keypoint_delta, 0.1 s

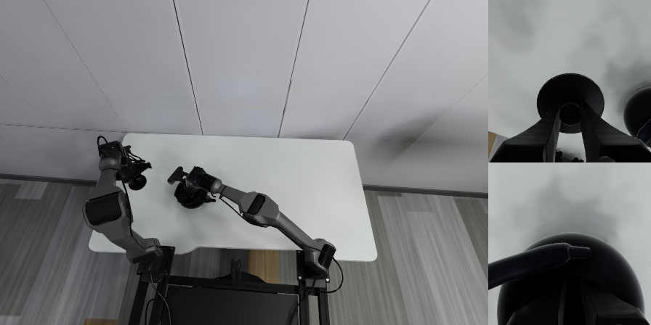R -229 1039 452, -30 94 17, 50 0 86, 14. L -422 928 446, -1 100 0, 92 1 40, 21. Camera 1092, 1 87 50, 100 -2 0

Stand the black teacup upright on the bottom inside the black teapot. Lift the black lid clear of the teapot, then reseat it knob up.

R511466492505502503500502495 L500500500486500494514500506
